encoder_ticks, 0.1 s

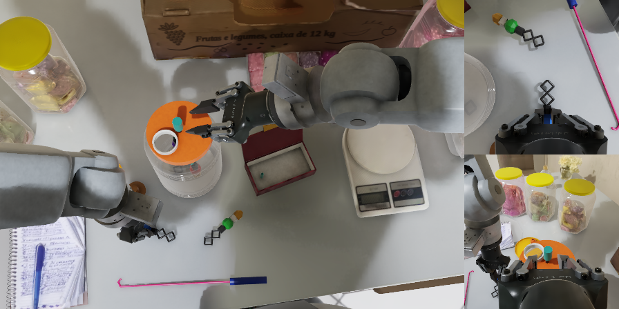R joints 42 45 -86 122 94 -24 1, 406 65 276, 26 72 -64, 94 -33 0, 32. L joints 132 54 -49 -118 -40 14 24, 289 185 20, -9 -15 -98, -88 47 1, 12. Camera 100 53 980, 32 -6 -95, -17 -99 0
2530,2556,1069,3436,3123,1780,2054,32,3545,2662,1494,701,1590,2210,2321,12

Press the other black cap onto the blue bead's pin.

2532,2557,1066,3436,3124,1783,2054,33,3545,2663,1494,701,1590,2210,2321,0
